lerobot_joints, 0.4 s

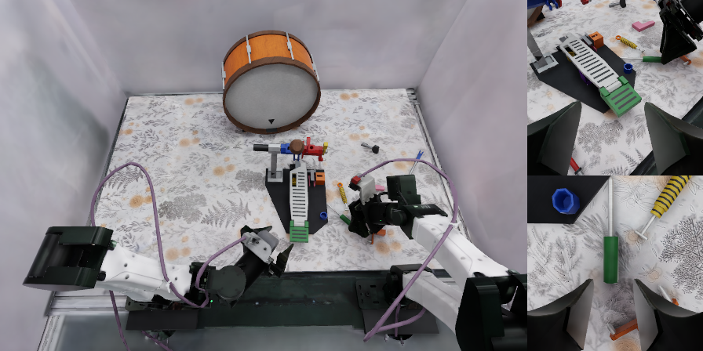R joints 3 60 23 -25 -28 -26, 197 -231 32, 39 48 -79, 63 -76 -15, 40. L joints -94 71 16 47 -54 -6, 113 0 150, 76 -64 -8, -65 -76 0, 66. Camera -126 23 853, 51 2 -86, 0 -100 -2
{"right_j1.pos": 3.3, "right_j2.pos": 60.2, "right_j3.pos": 22.7, "right_j4.pos": -24.7, "right_j5.pos": -27.5, "right_j6.pos": -26.4, "right_grip.pos": 45, "left_j1.pos": -94.4, "left_j2.pos": 71.2, "left_j3.pos": 16.3, "left_j4.pos": 47.4, "left_j5.pos": -53.5, "left_j6.pos": -6.4, "left_grip.pos": 75}

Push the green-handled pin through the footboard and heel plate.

{"right_j1.pos": 3.7, "right_j2.pos": 63.9, "right_j3.pos": 21.0, "right_j4.pos": -18.3, "right_j5.pos": -29.8, "right_j6.pos": -24.1, "right_grip.pos": 44, "left_j1.pos": -94.4, "left_j2.pos": 71.2, "left_j3.pos": 16.3, "left_j4.pos": 47.4, "left_j5.pos": -53.5, "left_j6.pos": -6.4, "left_grip.pos": 74}
